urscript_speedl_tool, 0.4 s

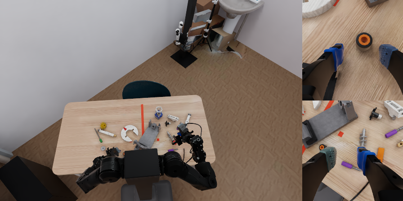R 153 1128 396, -46 77 45, 82 17 55, 32. L -225 1306 317, 61 65 46, 60 0 -80, 54. Camera 1334, -1 86 51, 100 1 0

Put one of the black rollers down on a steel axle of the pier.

speedl(in_tool([0.000, 0.000, 0.000, 0.00, 0.00, 0.00]), a=5) # right
rq_move(170) # right
speedl(in_tool([-0.001, 0.006, 0.028, 0.00, 0.00, 0.00]), a=5) # left
rq_move(108) # left
